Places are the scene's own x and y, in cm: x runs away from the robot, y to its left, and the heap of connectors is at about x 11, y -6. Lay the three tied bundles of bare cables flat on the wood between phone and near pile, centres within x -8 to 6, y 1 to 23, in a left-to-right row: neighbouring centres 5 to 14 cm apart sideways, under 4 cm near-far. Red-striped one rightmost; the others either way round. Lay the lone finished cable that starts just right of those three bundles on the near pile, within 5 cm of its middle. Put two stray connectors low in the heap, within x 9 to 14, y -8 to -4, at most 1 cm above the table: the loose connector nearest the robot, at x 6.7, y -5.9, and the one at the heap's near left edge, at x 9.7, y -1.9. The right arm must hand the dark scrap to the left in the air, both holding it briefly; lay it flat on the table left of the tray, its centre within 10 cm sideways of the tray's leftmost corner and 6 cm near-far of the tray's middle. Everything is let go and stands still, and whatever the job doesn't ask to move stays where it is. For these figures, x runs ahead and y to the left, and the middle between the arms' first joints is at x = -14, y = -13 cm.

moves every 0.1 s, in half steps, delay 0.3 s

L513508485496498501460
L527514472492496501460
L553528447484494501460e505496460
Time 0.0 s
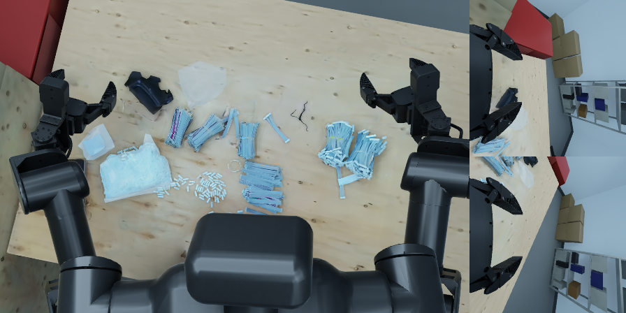C582 R589819356475557578595500530105e589781224 L423819351519556580597502475105e437783221

L570538430480492500460e505494452
L585544414476494501475
L592548407474492501486
L593544411476492501495
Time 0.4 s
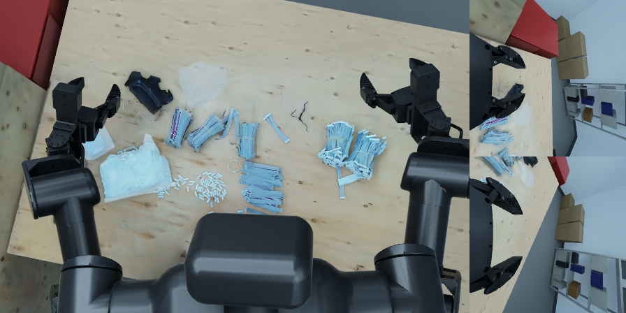C582 R589819356475557578595500530105e589781224 L429823344515563576598502480063e439783216

L591542413475492499500e532494465
L591542411475492499500e533492469
L591544409474492501500
L596548406474492501500
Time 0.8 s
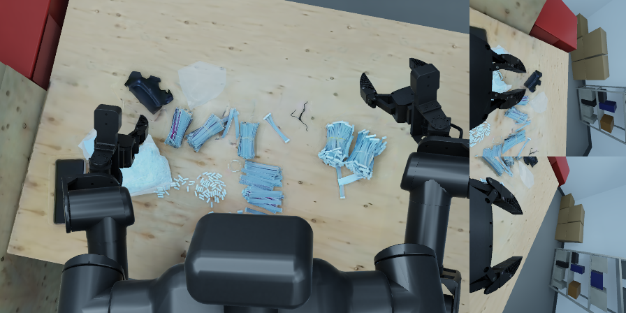C582 R589819356475557578595500530105e589781224 L446832326508576564599500487044e447782208

L598546408473492499500
L588546408473492499500
L577544414476492501500
L575550414476492503500
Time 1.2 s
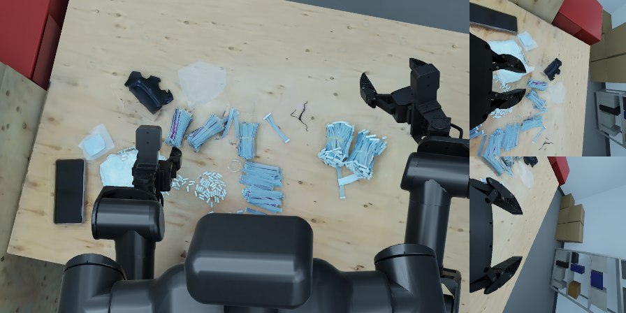C582 R589819356475557578595500530105e589781224 L464842308503587550600499495044e455780202

L575556414478492502500
L564562431485496499500
L550564444491500498500
L529550462e467500496
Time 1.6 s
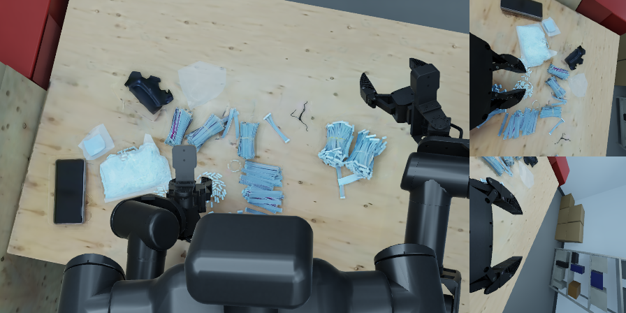C582 R589819356475557578595500530105e589781224 L480851291499594535600500502044e456779199

L521538472e460502506
L506520489
L505506495
hold
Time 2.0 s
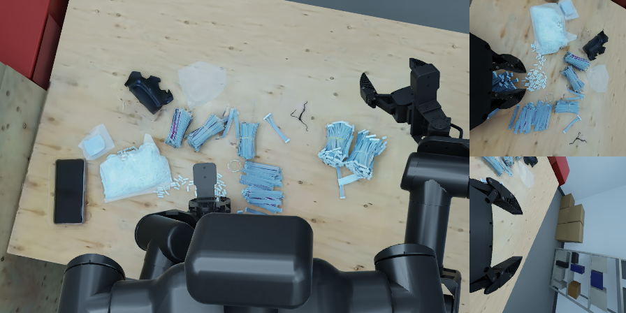C582 R589819356475557578595500530105e589781224 L489862281499596530600499504044e454778197

hold
hold
L503504504498500500467
L505510507498500500467
L508510509498498500476
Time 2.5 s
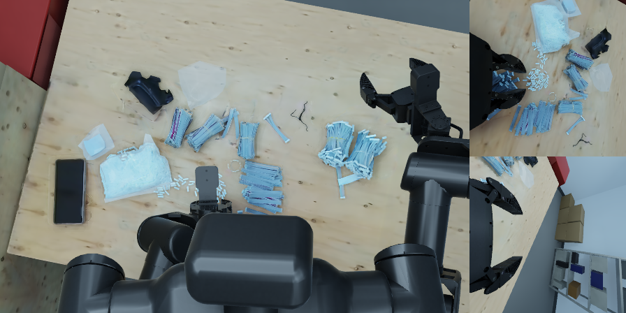C582 R589819356475557578595500530105e589781224 L490863280499596529600500504044e452778197

L507510507498498500492e476510525
L505512505e467510529
L495516507498502502500
L501514504496500501500
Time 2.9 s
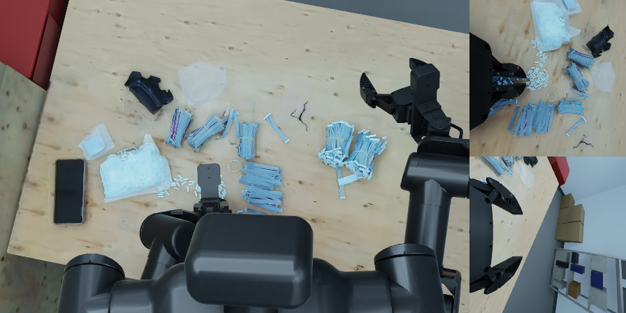C582 R589819356475557578595500530105e589781224 L491865281499596528600500504013e452779199

L501508504
L500510502e468504522
L500512502e458504526
L494516503
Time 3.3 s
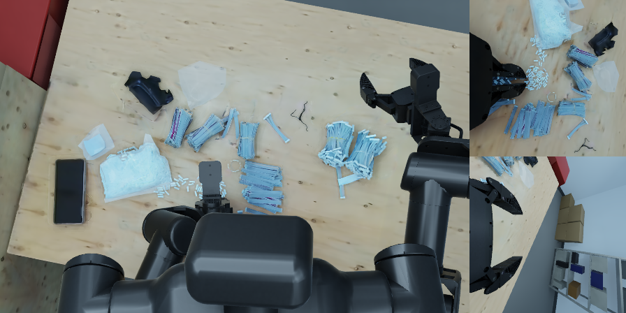C582 R589819356475557578595500530105e589781224 L491868282499596526600500505012e448781204

L502508502
L500506500
L500506500e477500517
L500506500e471500520
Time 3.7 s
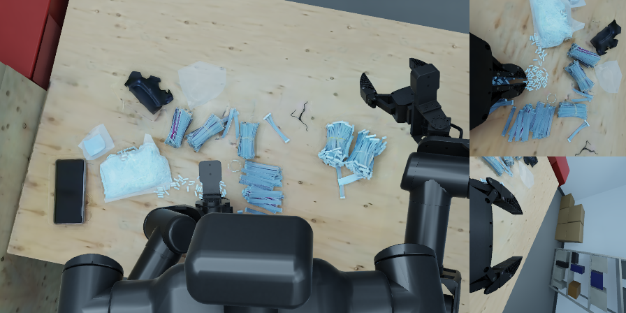C582 R589819356475557578595500530105e589781224 L491870282499597526600500505012e444781207

L498506502
L502506502
L500506500
L500500500
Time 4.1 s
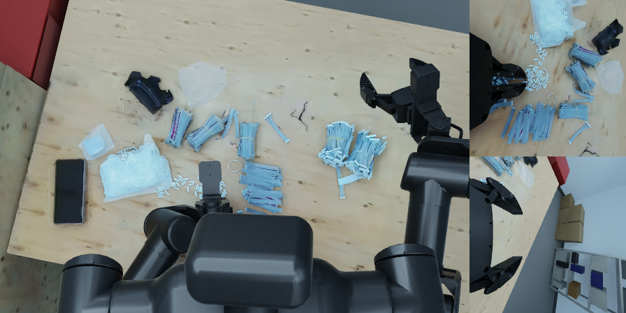C582 R589819356475557578595500530105e589781224 L491871282498597526600500505012e441781209

hold
L500498500
hold
L500500498
L498502498
L500504498
L500504498e481500510
L499504496500500500488e481500510
L499504496500502500488
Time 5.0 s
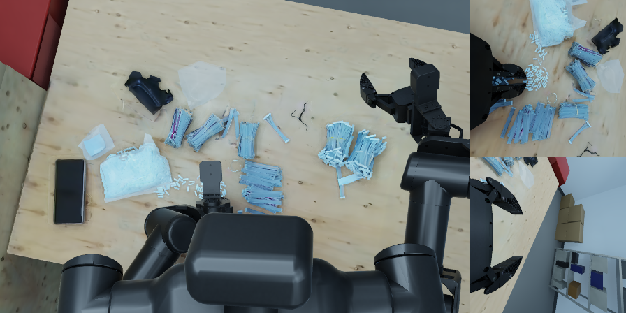C582 R589819356475557578595500530105e589781224 L491871283499597526600500505012e440782210

L501504496498500498493
L501502496
L501502496
L501502496
